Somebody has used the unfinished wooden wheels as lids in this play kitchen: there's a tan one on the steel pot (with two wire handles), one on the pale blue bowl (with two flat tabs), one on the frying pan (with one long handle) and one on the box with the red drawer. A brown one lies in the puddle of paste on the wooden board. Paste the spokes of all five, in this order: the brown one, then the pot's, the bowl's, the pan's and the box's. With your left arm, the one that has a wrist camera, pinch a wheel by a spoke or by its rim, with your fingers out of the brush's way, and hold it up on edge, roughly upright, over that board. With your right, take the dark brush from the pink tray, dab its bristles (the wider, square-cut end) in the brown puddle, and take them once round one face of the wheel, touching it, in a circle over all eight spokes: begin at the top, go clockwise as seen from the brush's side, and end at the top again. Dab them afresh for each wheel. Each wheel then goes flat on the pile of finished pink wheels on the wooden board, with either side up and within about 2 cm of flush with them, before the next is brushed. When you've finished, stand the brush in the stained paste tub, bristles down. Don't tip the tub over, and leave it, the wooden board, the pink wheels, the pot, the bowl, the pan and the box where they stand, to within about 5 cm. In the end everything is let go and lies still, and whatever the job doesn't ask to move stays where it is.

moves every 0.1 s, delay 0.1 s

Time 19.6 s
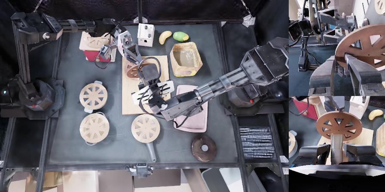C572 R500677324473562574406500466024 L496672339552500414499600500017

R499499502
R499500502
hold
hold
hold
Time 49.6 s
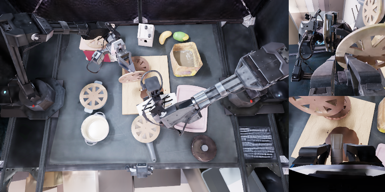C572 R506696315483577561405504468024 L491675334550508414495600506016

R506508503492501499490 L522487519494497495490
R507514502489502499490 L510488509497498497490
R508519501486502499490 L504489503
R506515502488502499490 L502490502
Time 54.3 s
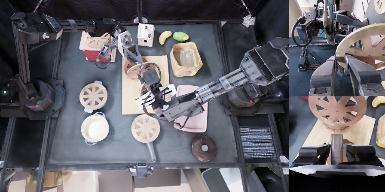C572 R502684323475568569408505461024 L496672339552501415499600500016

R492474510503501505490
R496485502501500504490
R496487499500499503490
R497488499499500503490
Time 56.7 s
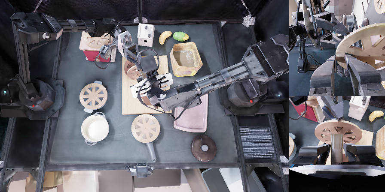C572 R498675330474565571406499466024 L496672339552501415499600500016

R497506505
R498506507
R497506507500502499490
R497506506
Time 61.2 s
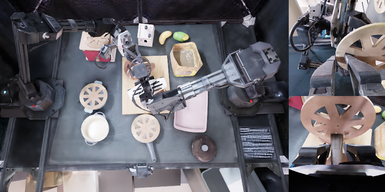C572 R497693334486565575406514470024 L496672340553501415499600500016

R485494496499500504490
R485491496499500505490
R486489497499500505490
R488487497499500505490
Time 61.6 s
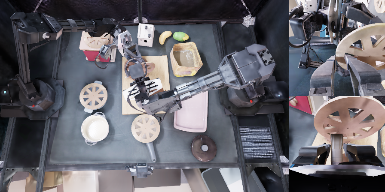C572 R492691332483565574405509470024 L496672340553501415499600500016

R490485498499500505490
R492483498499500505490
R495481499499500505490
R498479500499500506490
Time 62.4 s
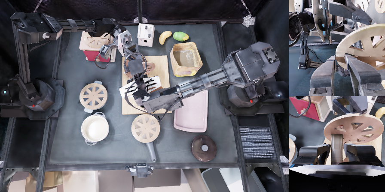C572 R490683331478565572405501470024 L496672340553500415499600500016

R514483504
R514485504
R511489504
R510490504
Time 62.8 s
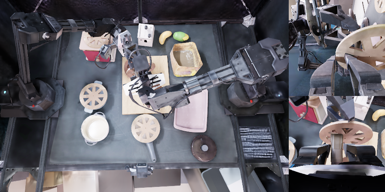C572 R494679332477565572405500470024 L496672340553501415499600500016

R511493504
R511493505501501500490
R511494504
R511495504
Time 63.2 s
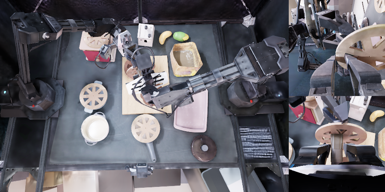C572 R496678333477565572405500470024 L496672340553501415499600500016

R511496504500501499490
R508495504
R505495503
R504496503
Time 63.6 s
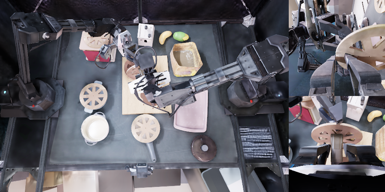C572 R498678334478565572405501470024 L496672340553501415499600500016

R504496503
R504496503
R504496503
R503497503
R502498503
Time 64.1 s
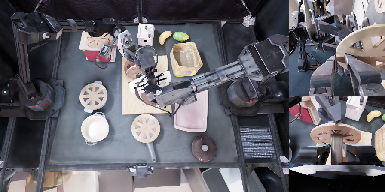C572 R499678334478565572404501470024 L496672340553500415499600500016

R501498502
R500499502
R500499502
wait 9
R501499497
R503500492
R505504478 L498502505505500501490
R507509464500499501490 L496504510509499501490
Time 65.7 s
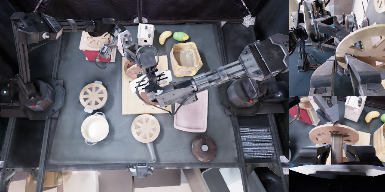C572 R500677334480565573404501473024 L496673340552502415498600502016

R505511463499497501490 L498501511509498501490
R503518456499496499490 L498502513510497501490
R503523454 L498506514512497502490
R504528451 L497507515513497502490
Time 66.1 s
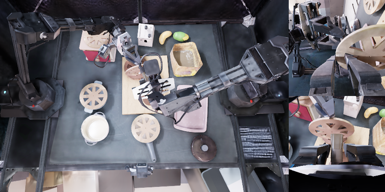C572 R502679326479564574404499473024 L495675340551515415495599514016

R503522461499498498490 L497510516516498503490
R501514473 L496512516519498504490
R500510482 L497512514521499503490
R499507484 L497511512522500503490
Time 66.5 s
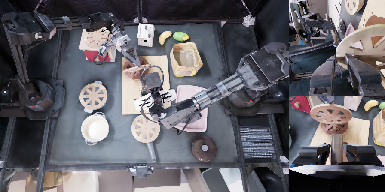C572 R503683320480564574404501473024 L493680342548535420490593535016

R499508484 L497511510521501503490
R499508484 L498511508521502502490
R499505487 L499510508521502501490
R499504491 L499510508522502501490
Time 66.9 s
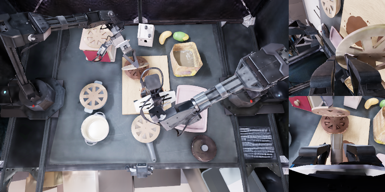C572 R503685317480565574404501472024 L491685343543557430487581558016

R499502496 L499511507522503501490
R499501498 L498511508521504501490
L498512507521504501490
L498512508521504501490
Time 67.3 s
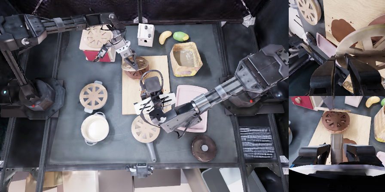C572 R503685316479565573404501472024 L490689343536575444490563577016

L497513507520505501490
L496515507520506501490
L495516507520506500490
L495516506520506500490
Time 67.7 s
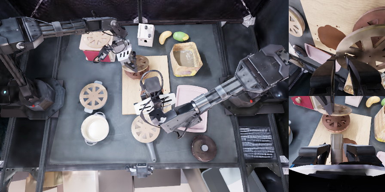C572 R503685316479565573404501472024 L490694344531587462497541591016

L496517506519507500490
L496518506519508501490
L496521507519509501490
L495522507518510501490
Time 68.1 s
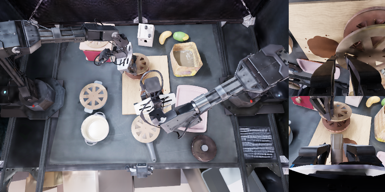C572 R503685316479565573404501472024 L489700344526594480508519598016

L497515507512506500490
L497515507506503501490
L498515507504501501490
L498517507
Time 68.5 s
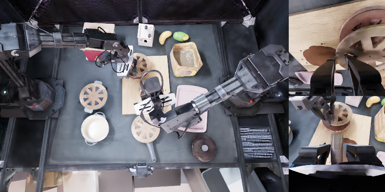C572 R503685316479565573404501472024 L489703344525596489515508599016

L497519506502500501490
L497518506
L497517505501501502490
L497517505
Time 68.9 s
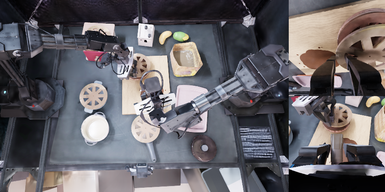C572 R503685316479565573404501472024 L489706344525596490515506599016

L497517505502501502490
L496515505
L496512504
L496510505
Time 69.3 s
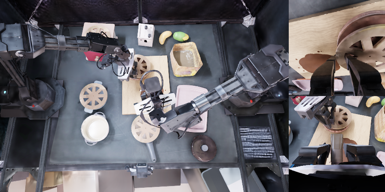C572 R503685316479565573404501472024 L489708344524597491516505599016

L497508505
L497508505
L497508505
L497507505
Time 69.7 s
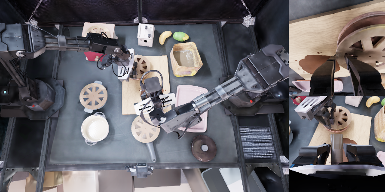C572 R503685316479565573404501472024 L489710344524597491516505599016

L499504504
L499502504
L499501504
L499500503
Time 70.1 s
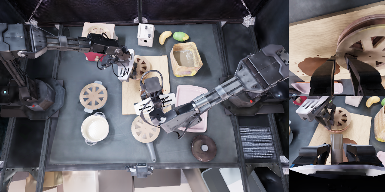C572 R503685316479565573404501472024 L488711345523597491516505599016

hold
hold
hold
L500501500500500500514
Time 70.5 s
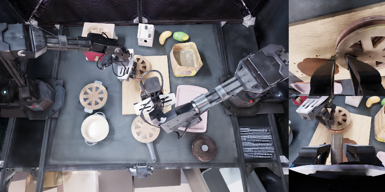C572 R503685316479565573404501472024 L488711345523597491516505599016

L500502498500500500510
L500502498500500500507
L500501498
L500498498
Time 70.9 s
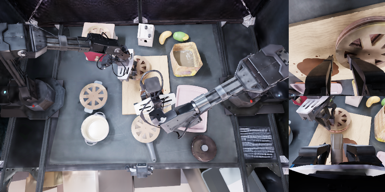C572 R503685316479565573404501472024 L488711345523597492516505599025

L500496498
L499482498500502498500
L498468497501503496500
L485459490502509495500
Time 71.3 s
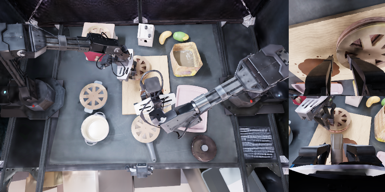C572 R503685316479565573404501472024 L487708345524597491518505598025

L471460484503514495500
L464471480503516496500
L463481479502517498500
L470489481501514499500
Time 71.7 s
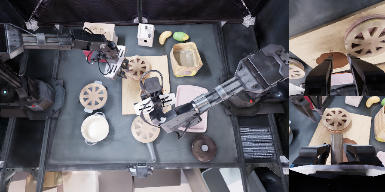C572 R503685316479565573404501472024 L476698340526596490535500593025

L470491479501515499500
L467493478502517499500
L474494482501513500500
L474496482501514500500
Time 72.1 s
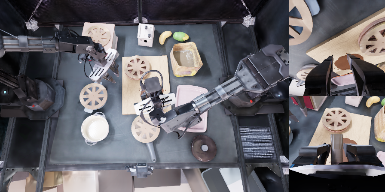C572 R503685316479565573404501472024 L466695334524596488551498586025

L469496480501517499500
L476497483501513499500
L475498482501514499500
L470499480501517499500
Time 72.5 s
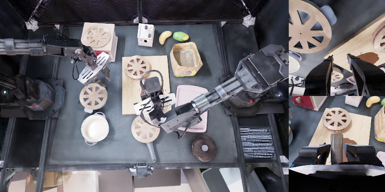C572 R503685316479565573404501472024 L457694329523596486565496576025

L476499483501514499500
L474500483500513499500
L469501481501516499500
L474501483501514499500
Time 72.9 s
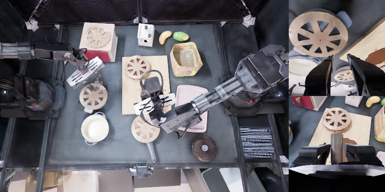C572 R503685316479565573404501472024 L447694323522596483578493562025

L473504483500514500500
L471505483500513500500
L471506483500513500500
L481505487500509500500
